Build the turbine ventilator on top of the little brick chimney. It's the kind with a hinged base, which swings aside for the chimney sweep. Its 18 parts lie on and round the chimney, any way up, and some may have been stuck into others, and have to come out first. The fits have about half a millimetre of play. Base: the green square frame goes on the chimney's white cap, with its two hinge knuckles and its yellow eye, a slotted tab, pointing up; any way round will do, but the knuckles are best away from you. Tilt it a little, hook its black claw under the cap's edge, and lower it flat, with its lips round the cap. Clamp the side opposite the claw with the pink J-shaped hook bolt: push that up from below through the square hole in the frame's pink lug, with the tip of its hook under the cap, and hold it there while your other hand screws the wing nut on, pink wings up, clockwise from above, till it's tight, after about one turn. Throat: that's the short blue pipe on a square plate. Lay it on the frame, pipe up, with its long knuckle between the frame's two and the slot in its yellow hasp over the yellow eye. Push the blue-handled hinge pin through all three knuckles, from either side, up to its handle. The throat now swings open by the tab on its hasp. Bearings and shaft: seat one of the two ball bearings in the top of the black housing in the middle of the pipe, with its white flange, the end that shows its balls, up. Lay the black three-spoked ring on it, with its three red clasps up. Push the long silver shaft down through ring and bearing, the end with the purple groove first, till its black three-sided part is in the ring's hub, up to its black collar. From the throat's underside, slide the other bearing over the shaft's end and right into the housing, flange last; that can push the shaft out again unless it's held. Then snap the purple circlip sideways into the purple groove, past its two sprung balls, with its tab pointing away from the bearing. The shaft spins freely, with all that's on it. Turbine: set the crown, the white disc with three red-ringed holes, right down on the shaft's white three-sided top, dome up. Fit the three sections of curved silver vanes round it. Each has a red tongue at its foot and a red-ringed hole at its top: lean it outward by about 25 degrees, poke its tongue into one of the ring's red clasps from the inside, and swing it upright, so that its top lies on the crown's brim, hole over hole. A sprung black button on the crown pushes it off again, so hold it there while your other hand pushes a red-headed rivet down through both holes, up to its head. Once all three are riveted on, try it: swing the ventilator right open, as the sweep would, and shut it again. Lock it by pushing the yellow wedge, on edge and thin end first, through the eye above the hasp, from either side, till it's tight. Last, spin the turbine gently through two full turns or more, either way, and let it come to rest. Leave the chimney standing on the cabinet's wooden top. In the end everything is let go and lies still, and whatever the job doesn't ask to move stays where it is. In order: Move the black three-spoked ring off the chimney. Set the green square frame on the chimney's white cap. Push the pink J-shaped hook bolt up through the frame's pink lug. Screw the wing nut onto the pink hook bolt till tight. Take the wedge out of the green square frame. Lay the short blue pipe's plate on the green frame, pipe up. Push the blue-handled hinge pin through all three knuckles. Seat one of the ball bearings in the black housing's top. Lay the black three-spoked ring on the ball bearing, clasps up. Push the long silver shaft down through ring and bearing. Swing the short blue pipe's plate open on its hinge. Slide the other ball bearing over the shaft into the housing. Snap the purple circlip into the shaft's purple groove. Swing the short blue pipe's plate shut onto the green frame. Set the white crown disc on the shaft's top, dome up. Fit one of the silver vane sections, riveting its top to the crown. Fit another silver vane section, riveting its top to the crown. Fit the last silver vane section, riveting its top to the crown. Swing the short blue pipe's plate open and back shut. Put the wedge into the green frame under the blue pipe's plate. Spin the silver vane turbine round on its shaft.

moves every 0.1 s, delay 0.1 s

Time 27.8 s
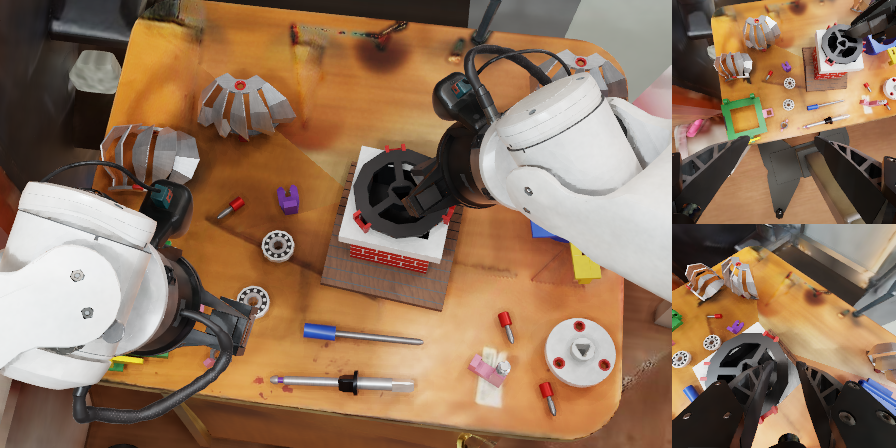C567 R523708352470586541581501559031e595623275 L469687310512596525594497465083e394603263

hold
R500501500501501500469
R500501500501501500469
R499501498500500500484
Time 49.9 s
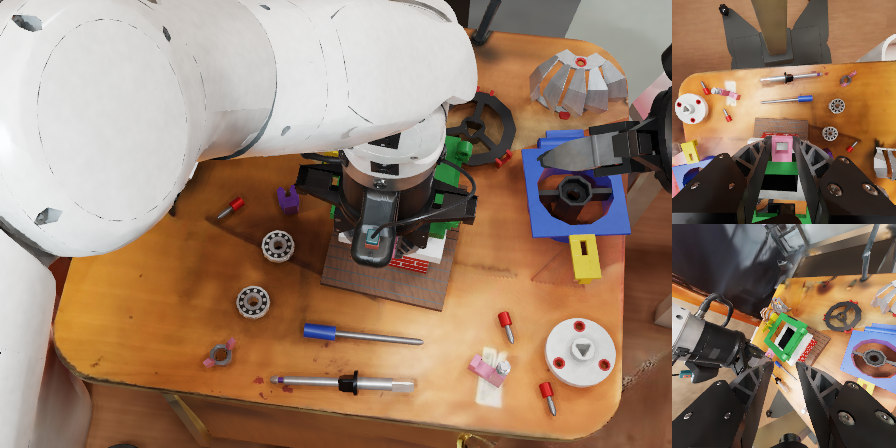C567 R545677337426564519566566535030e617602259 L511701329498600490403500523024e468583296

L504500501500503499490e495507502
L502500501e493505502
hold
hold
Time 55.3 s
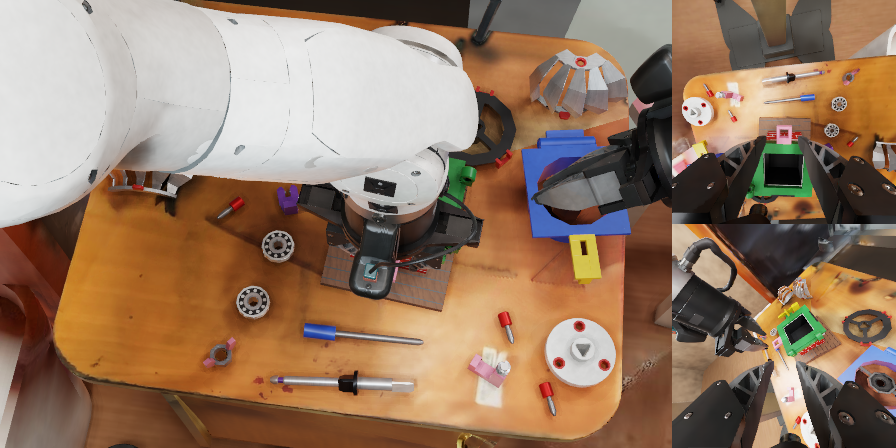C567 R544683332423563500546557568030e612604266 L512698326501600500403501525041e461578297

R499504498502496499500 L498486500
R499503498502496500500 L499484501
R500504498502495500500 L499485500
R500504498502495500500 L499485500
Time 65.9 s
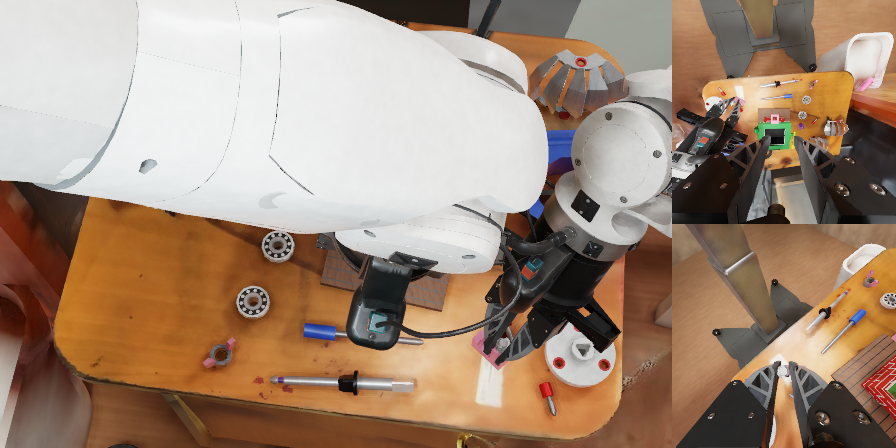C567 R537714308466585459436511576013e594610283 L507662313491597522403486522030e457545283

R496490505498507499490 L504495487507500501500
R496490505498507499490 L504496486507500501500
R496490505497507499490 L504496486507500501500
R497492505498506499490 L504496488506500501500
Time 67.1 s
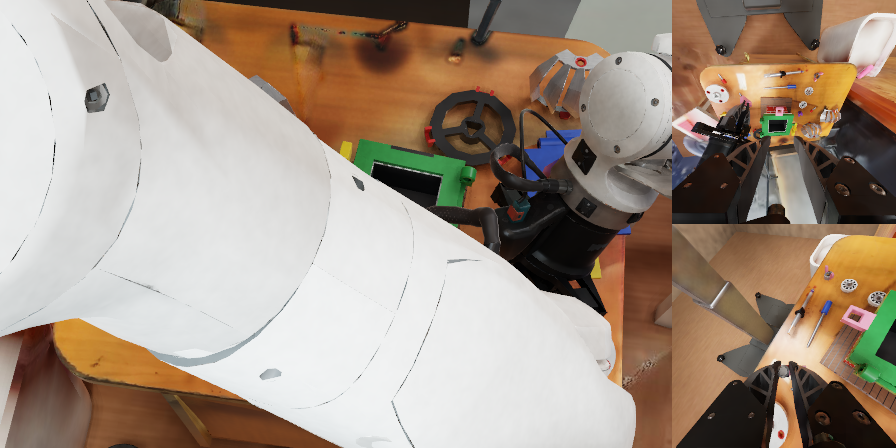C567 R535706313460583462462523590013e595608283 L514662303490588547402482513030e472544278

R496491504498505499490 L511511498504499498500
R496491505499506499490 L511511497504498497500e509518511
R497492504499506499490 L510511498504498497500e507520512
R496493504498505500490 L511512497503499497500
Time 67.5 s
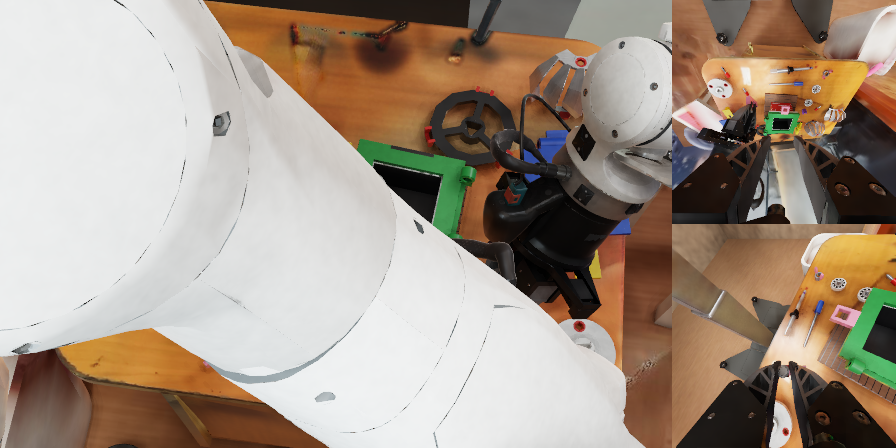C567 R534704314459583463471527592013e596607283 L518667302492584553401485509030e478550281

R496493504498505500490 L510512500503499498500
R497493504499505499490 L509513502502499498500
R497493503499505499490 L509512502502499497500e503520511
R496493503498505500490 L509512502503498497500e501522512
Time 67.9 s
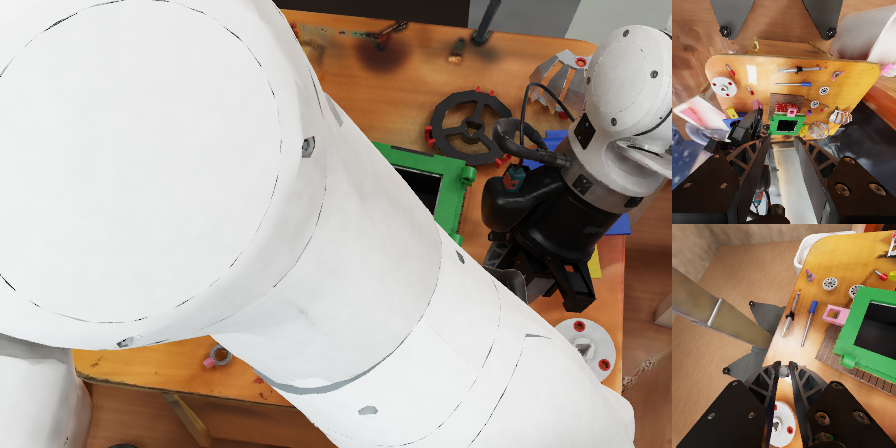C567 R534702315457583464479529593013e596606283 L522672303494582557401488507030e482556283

R497493504498505500490 L508514501502498497500
R498493504499505499490 L508513502502499498500
R498494504499505499490 L508512503502499498500
R496494503498504500490 L509512503501499497500e500520509
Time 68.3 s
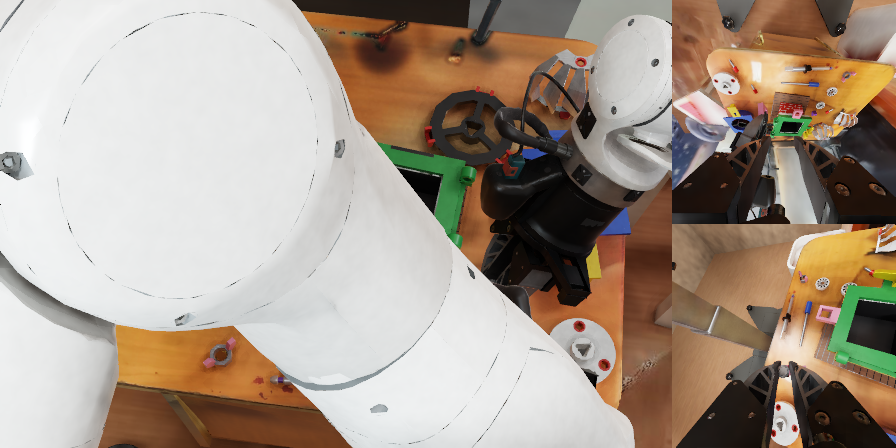C567 R533700316456583465486532594013e597606282 L525677303495581559400491504030e483563286

R496494503498505500490 L508512504501498497500e497523510
R497494503499505499490 L506513504501497497500
R497494503499505499490 L507513504501498498500
R496493503499505500490 L507513503501499498500
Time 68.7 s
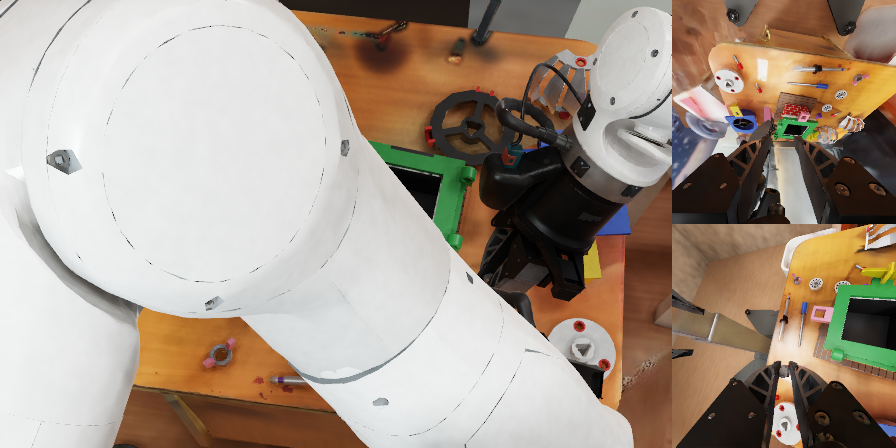C567 R533699317455583466494535594013e597605282 L527682305496580560400495500030e483571289

R497494503499504500490 L507511504502499497500e497521507
R497495502 L505508502e494520508
R497496501 L504508501
R498497501 L506508502500499498500
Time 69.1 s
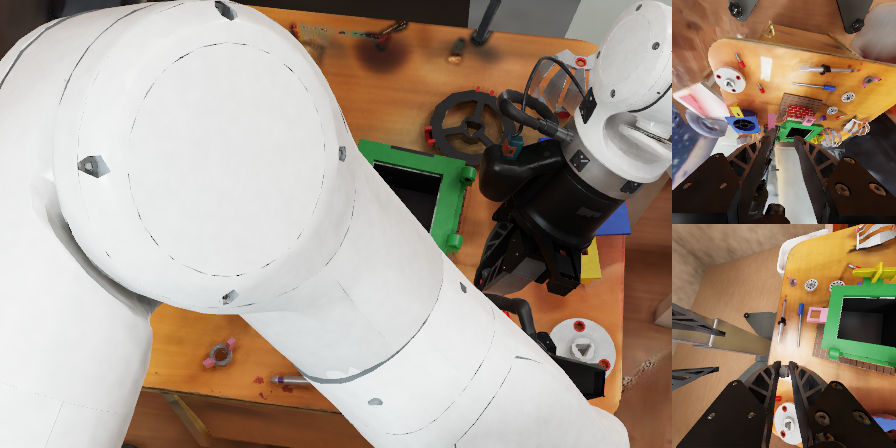C567 R533698318455583467498536593013e598605282 L529686307497579561400497499030e483577291

R498497501 L505508503
R498497501 L504507502501499498500e494517505
R498497501 L505506503e491519506
R498497501 L503507501
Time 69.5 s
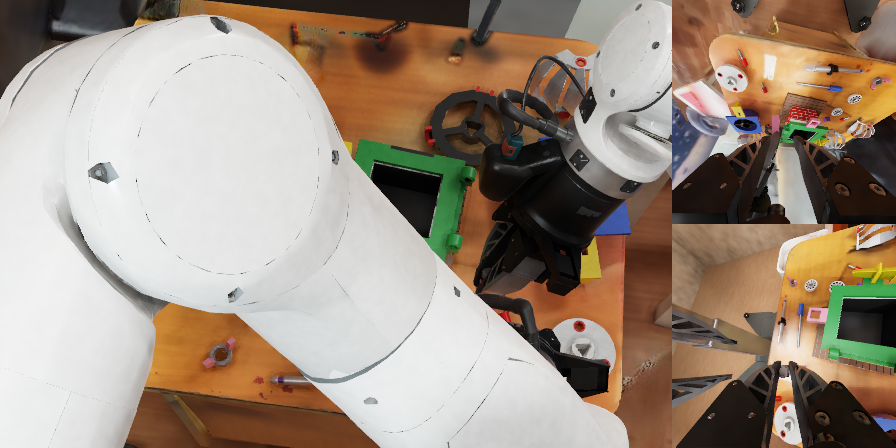C567 R532698318454583467498536593013e598605282 L531689308498578562400499498030e482582292

R498498500 L504505501500499498500
L504505501
L503505502e493515504
L503504502e491516504
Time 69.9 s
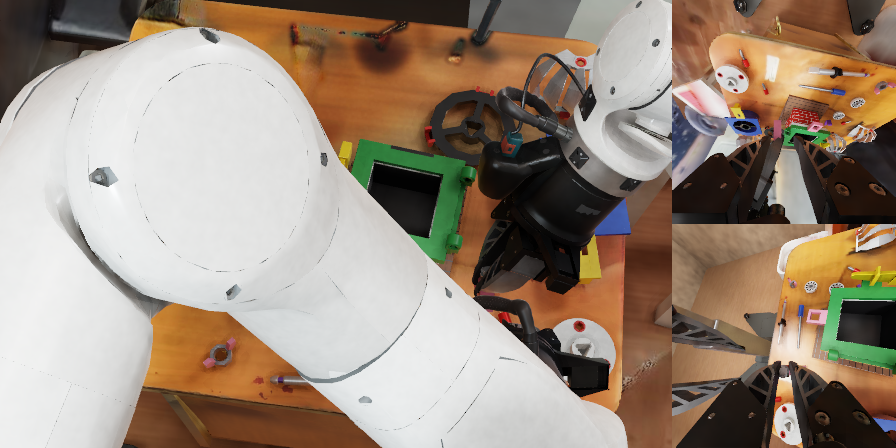C567 R532697318454583467497536593013e598605282 L532691309499578563400500498030e481586293

L502505500
L504503500500500498500
L504503501
L502504501e493514502
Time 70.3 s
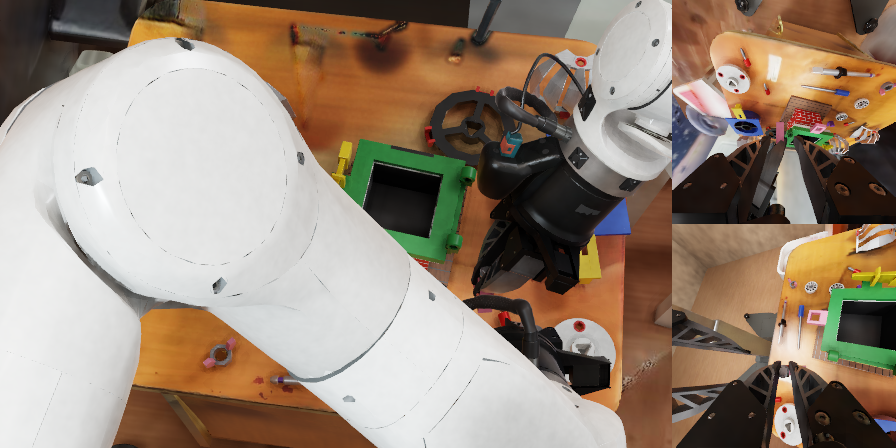C567 R532697318454583467497536593013e598605282 L532692309499578562400502497030e479590294

L502504501500499499500e492516502
L502504500
L504503501
L503503501501500499500
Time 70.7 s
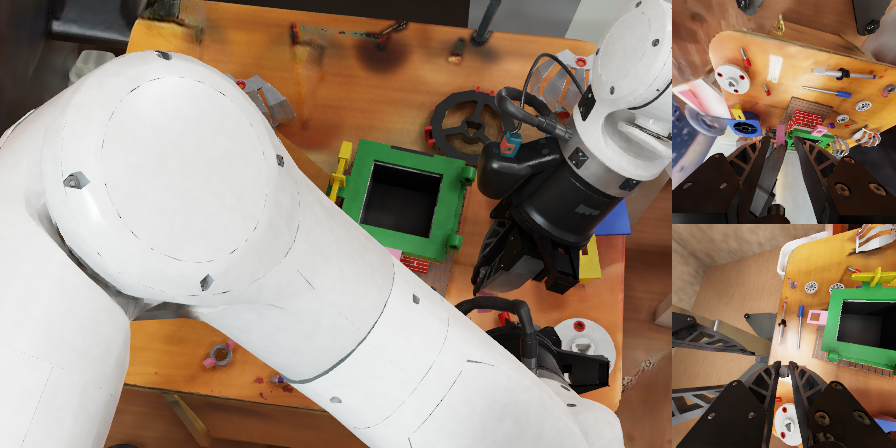C567 R532697318454583467497536593013e598605282 L533694310499578562400502496030e477594294

L504503500e496512500
L503503500e494513501
L501502500
hold
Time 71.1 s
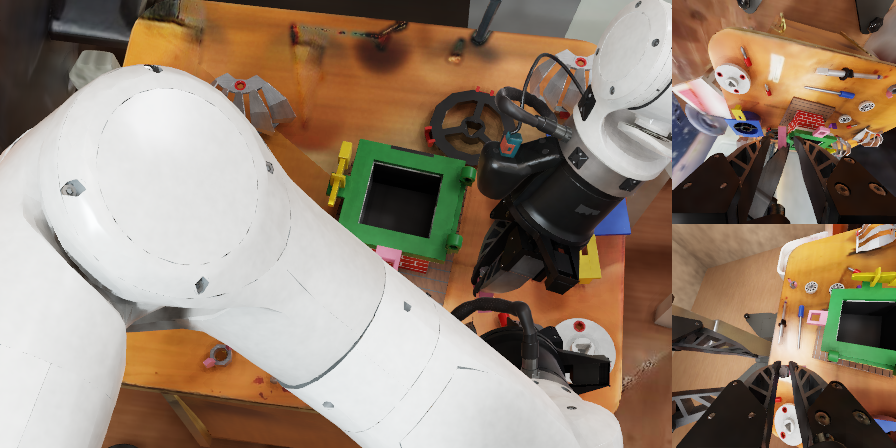C567 R532697318454583467497536593013e598605282 L533695310499578563400502496030e476597294

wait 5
L500503502
L500506505
L500507506
L499506505500500499500
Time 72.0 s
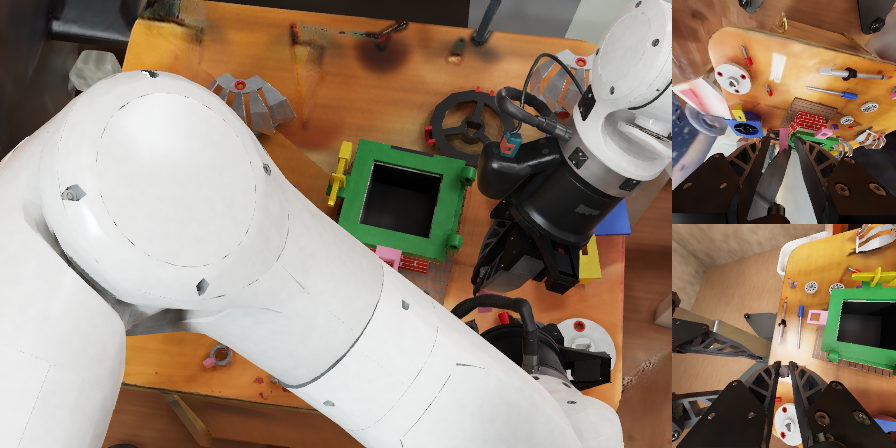C567 R532697318454583467497536593013e598605282 L534696311500578563400503496030e475599294

L499505505e492510501
L499505505e493510500
L500505502
L501504502
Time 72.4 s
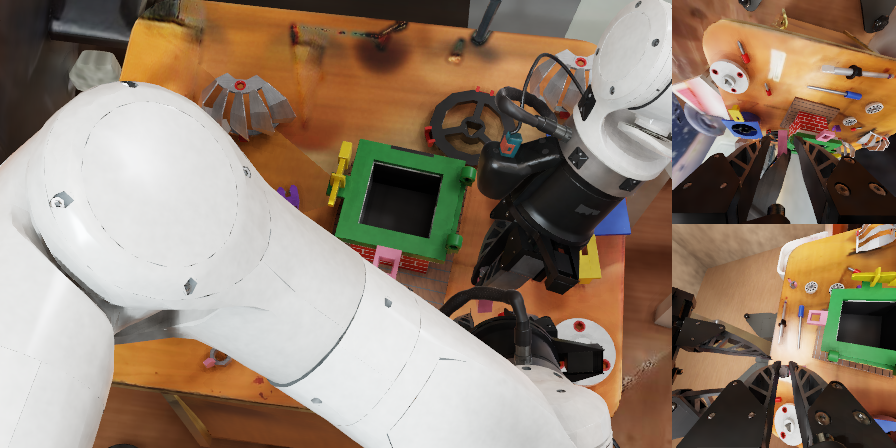C567 R532697318454583467497536593013e598605282 L533698313500578563400504496030e473601294

L500503503
L499503503
L499504503
L500504503e495508500
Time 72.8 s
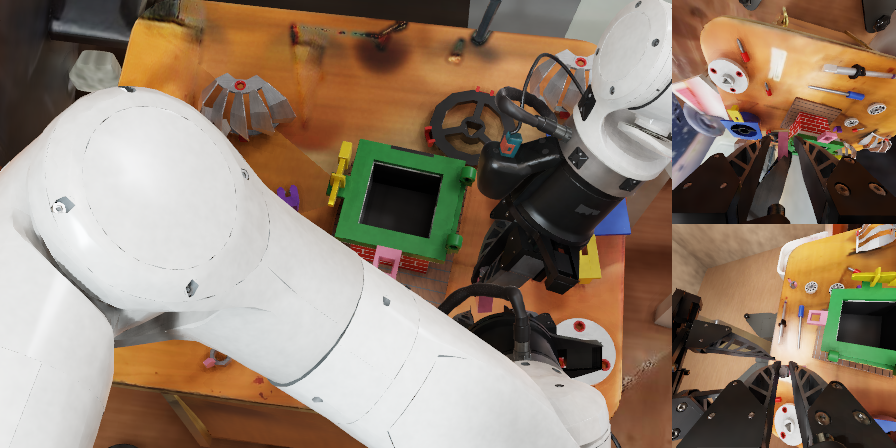C567 R532697318454583467497536593013e598605282 L534699314501578563400504496030e473603294

L500503503e494508500
L499503502
L500503502
L500503503
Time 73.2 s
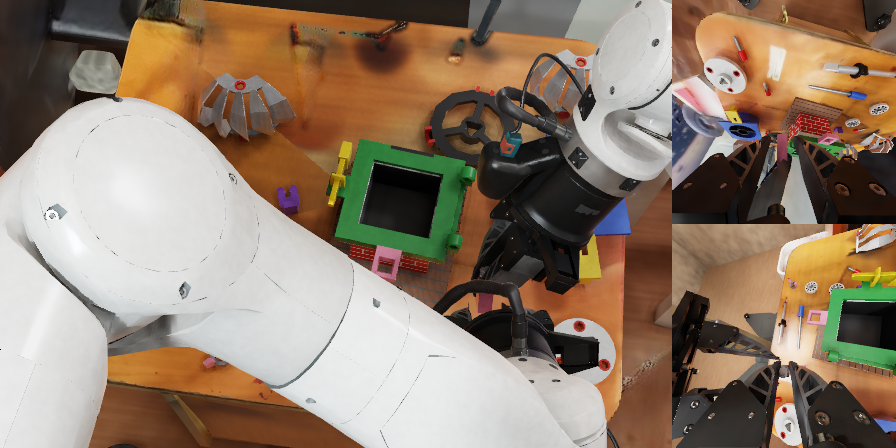C567 R532697318454583467497536593013e598605282 L533700315500578563400504496030e472605294

L500503502
L500502502
L500502501
L500503502
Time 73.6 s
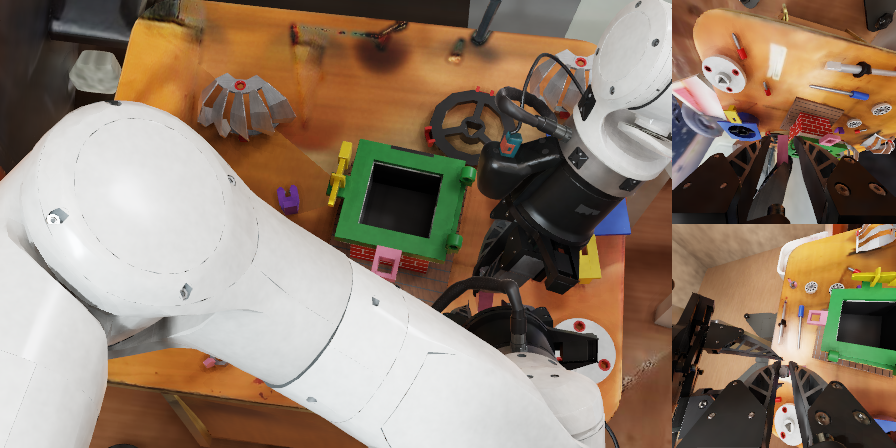C567 R532697318454583467497536593013e598605282 L534701316500578563400504496030e471606294

L500503501e496505500
Le496504500
L500500499500500499470
L500499500500501499470
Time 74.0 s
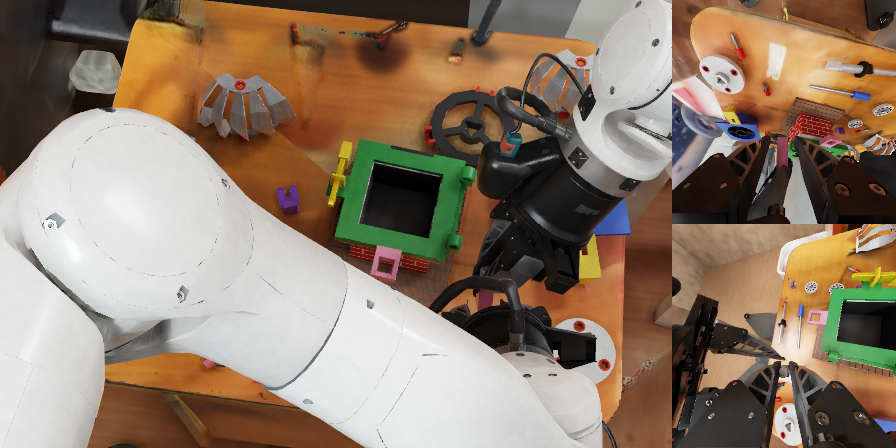C567 R532697318454583467497536593013e598605282 L533702317501578563400504496016e471607294

L500500499500501500484
L500500500500500500488
L501500500500500500488
L501500500500500500488
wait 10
L498494498500501499490
L495489497499502499490
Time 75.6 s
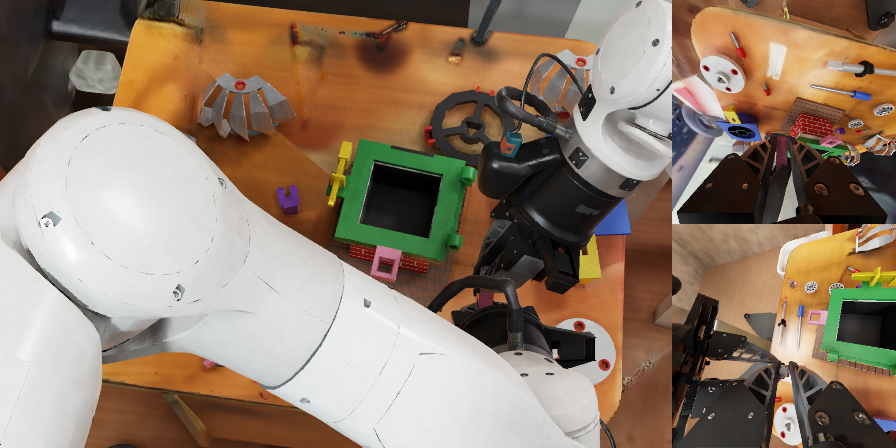C567 R532697317454582467497536593012e598605282 L533701316501578563400505497013e469606294

R501502502 L494486498499503499490
R505505503 L496484498499503498490
R509508503501502497490 L497483498499503498490
R512510504502502496490 L499481498499503498490
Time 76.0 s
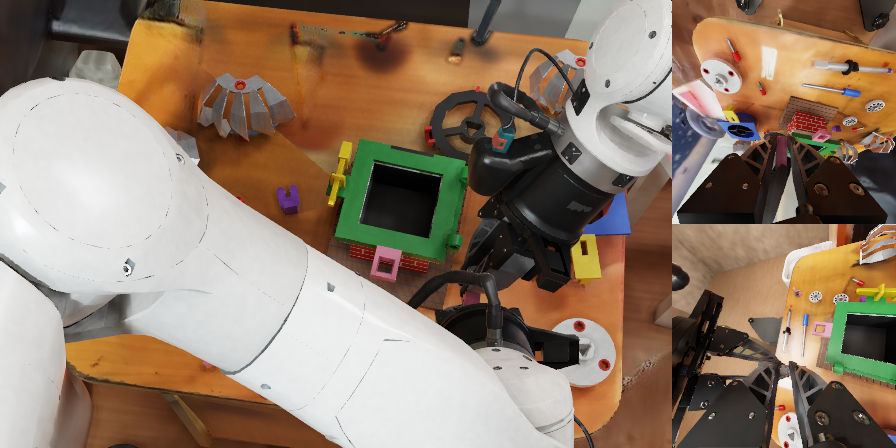C567 R528694317451580465494537593012e598605282 L529698315503580561400504500013e465603296

R515513505502502495490 L500480499499502497490
R500500500500500500490 L500500500500500500490
R500500500500500500490 L500500500500500500490
R501502499 L502504500
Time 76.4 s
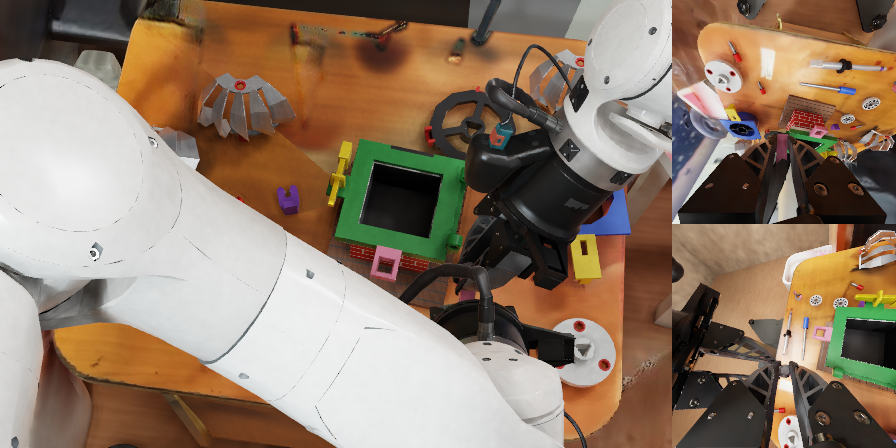C567 R528693317450579465494537593013e598604282 L529696314505580559400505501012e463601297

L501502501
L500502500
hold
hold
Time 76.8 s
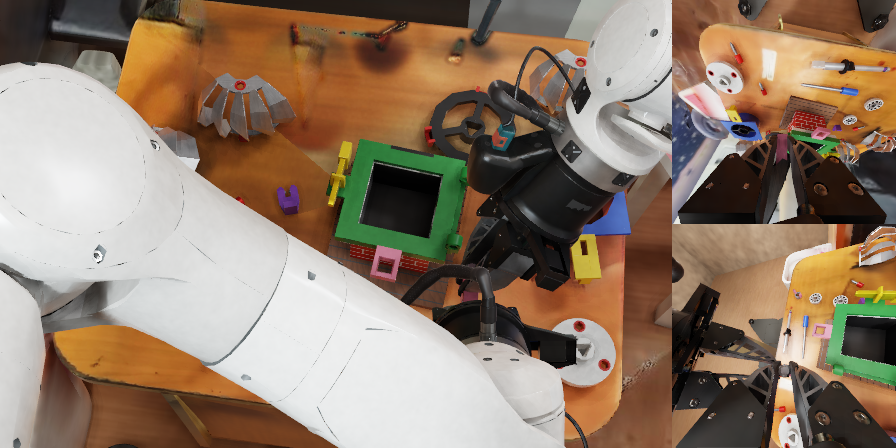C567 R528694317450579465495538592013e598605282 L529697315505580559400505502012e463601296

L499501500500500500519
L499501500500500500519
L500501500500500500514
hold
hold
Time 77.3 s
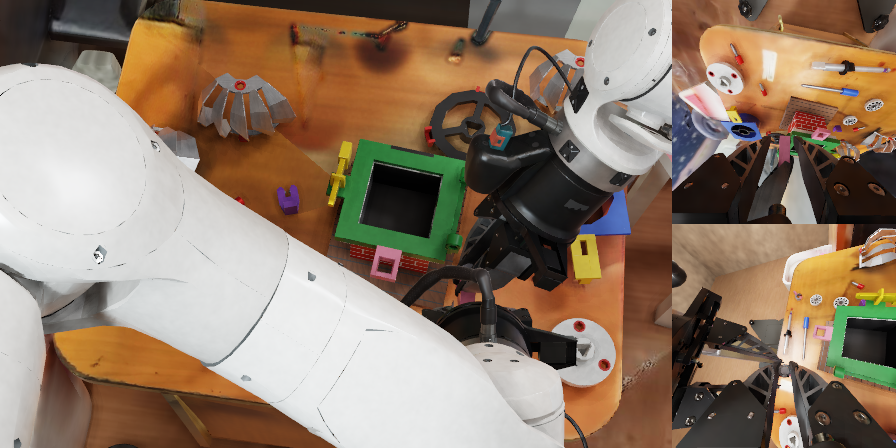C567 R527693316450579465495538592013e597605282 L529697314506581559400506502029e463601296

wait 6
L498501501497499501500
L498503501495498502500
L499502502495497502500
L500501501496498502500
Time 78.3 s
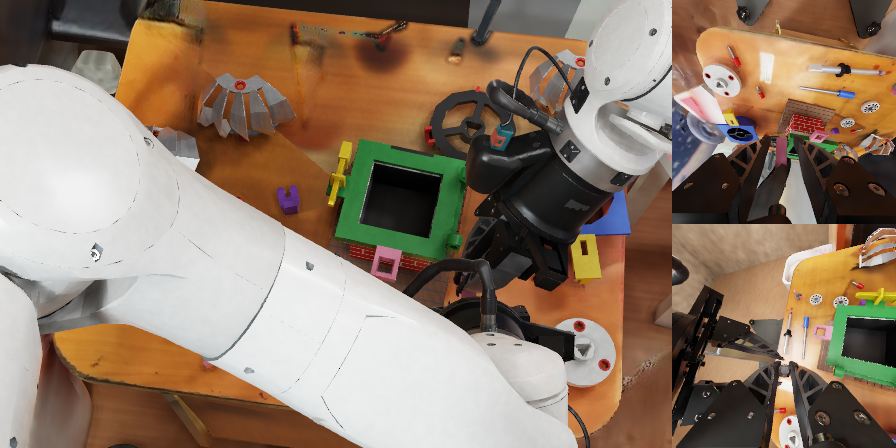C567 R528693317450579465495538592013e597605282 L529698315502584555400503500029e462602296

hold
hold
L500500499500500500470
L500500499500500500470
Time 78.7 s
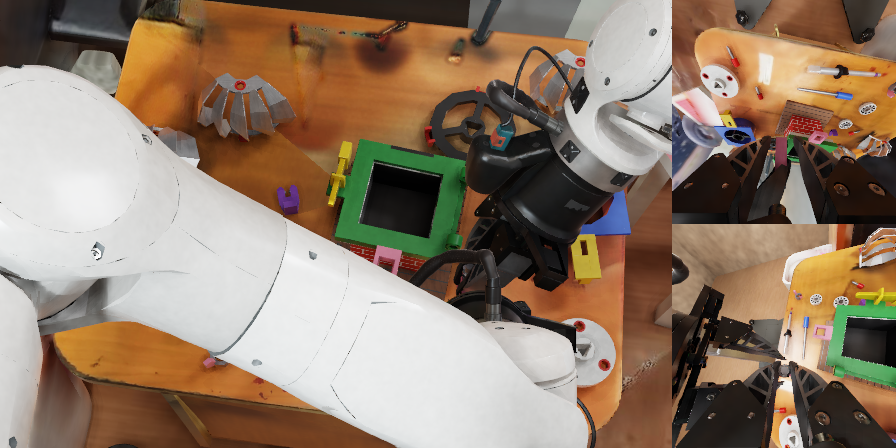C567 R528694316450579465495538592013e597605282 L529698315501584554400502499016e462602296

L500500499500500500484
L500500499500500500488
L500500499500500500488
L500500499500500500488
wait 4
R501500500500500500514
R501500500500500500505
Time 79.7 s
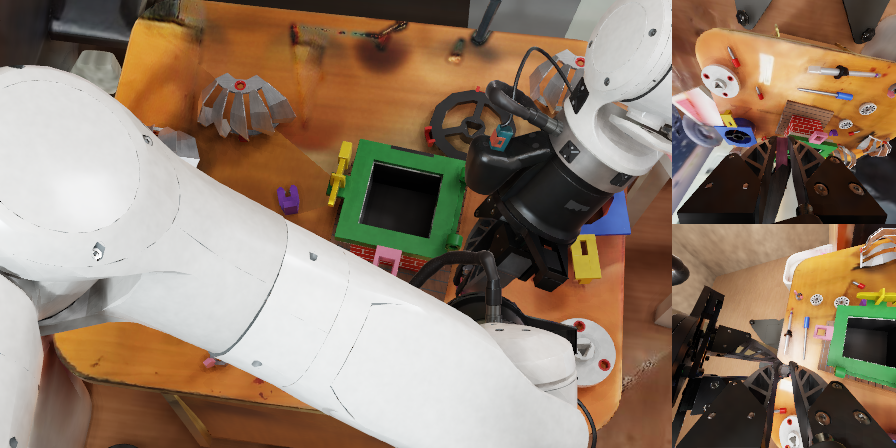C567 R528693316450579464494538592014e598605282 L529698315501584554400502499012e463602296

hold
hold
hold
hold
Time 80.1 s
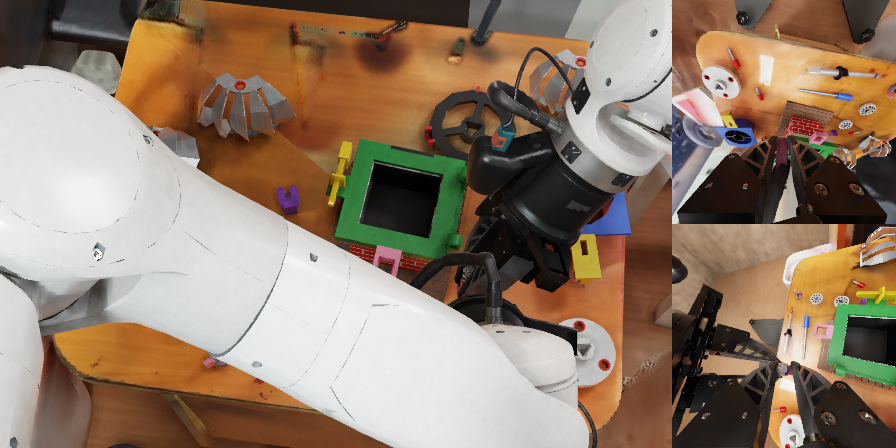C567 R528694316450579465495538592017e598604282 L529698315501584554400502499012e463602296

hold
R502495502
R505490504
R504492504
R504491502
R505488501501499500500
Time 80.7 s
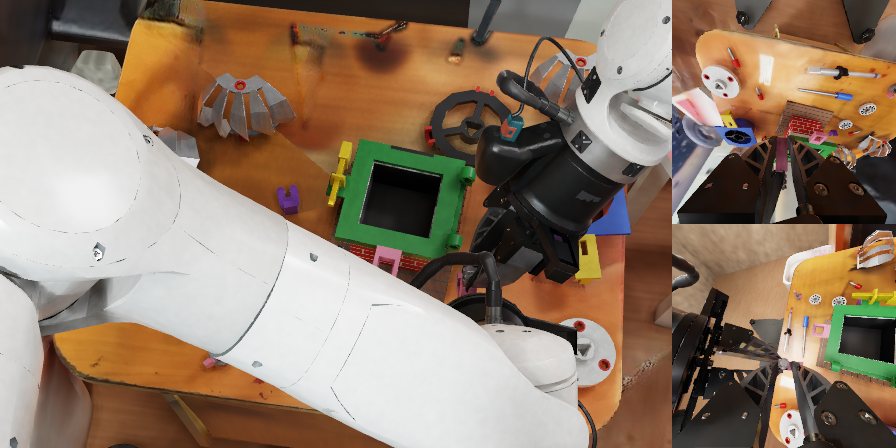C567 R530691317450579464495538592017e599603282 L529698315501584554400502499012e463602296

R505486501
R505486500
R505486500501499499500
R503490501
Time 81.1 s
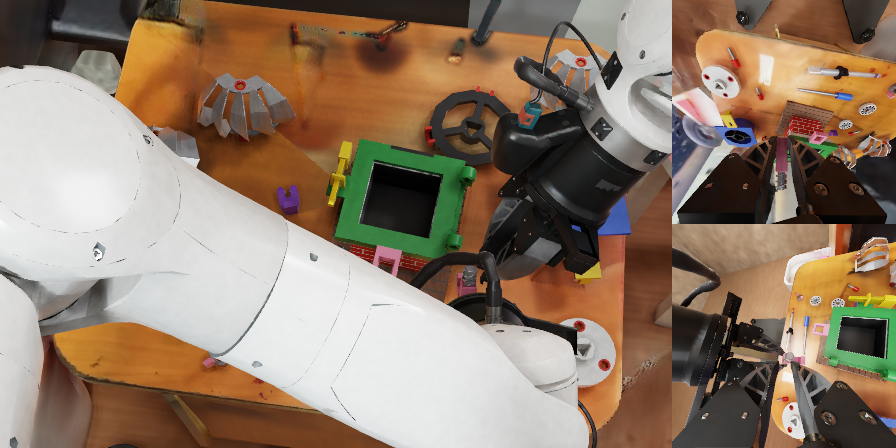C567 R532685317451580465494537593017e601600281 L529698315501584554400502499012e462602296

R500495500 L497495499499501499490
L494490498
L495486498499502498490e491483503
L496485497499503498490e491483503
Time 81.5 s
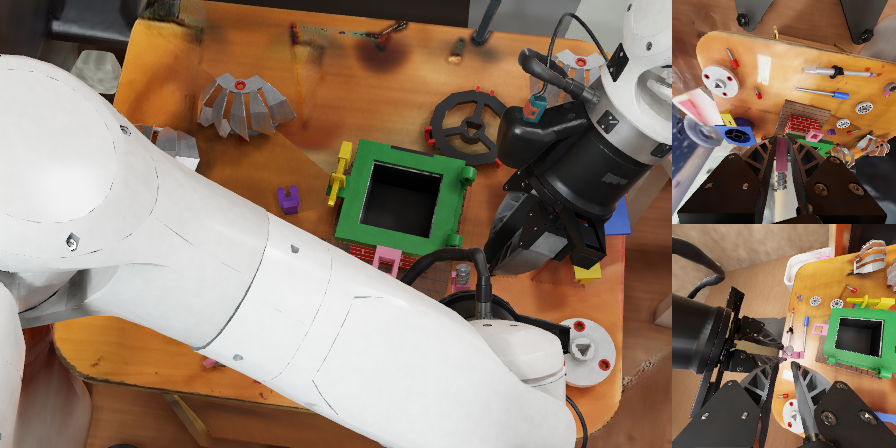C567 R533684318451580465494537593017e601599280 L527695314504585552400504501012e459599297

L493485499499503499490
L494486497499503499490
L496486497499502498490
L498489497
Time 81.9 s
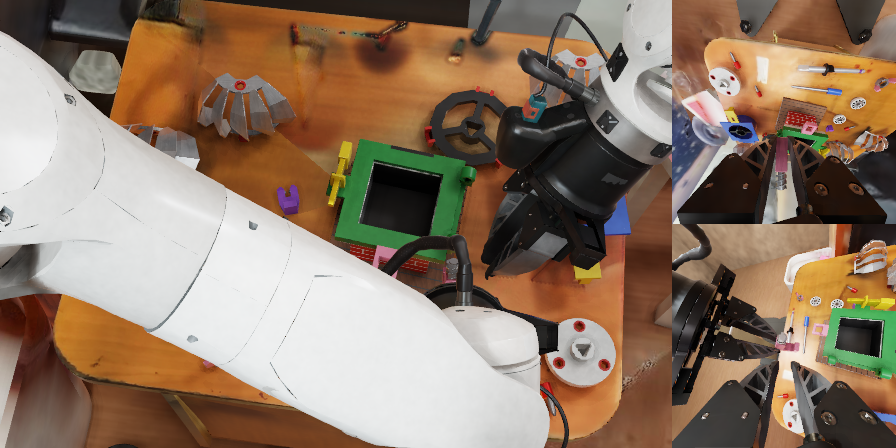C567 R532684317451580465494537593017e601599280 L524690313507586550400505504012e454594298

L496489498499502499490
L494488498499503499490
L494486499499503498490
L495486498499503498490
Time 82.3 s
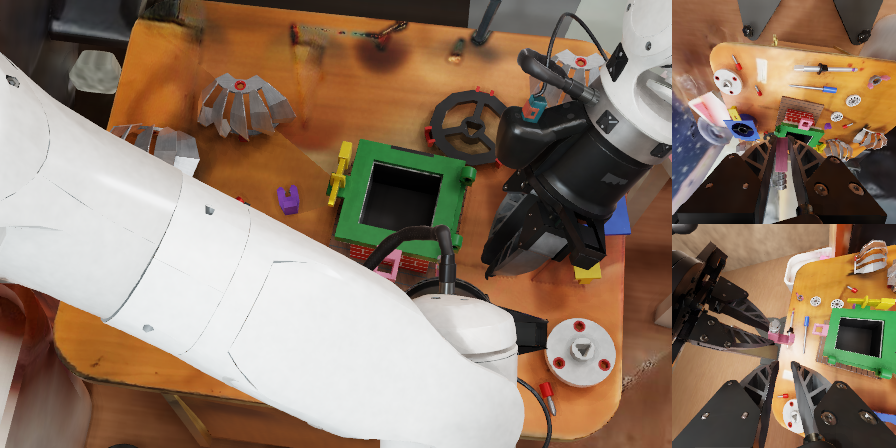C567 R532684317451580465494537593017e601599280 L522686313509587549400507507012e450591298

L494486499499503498490
L494486498499503498490
L494486499499502498490
L497489499
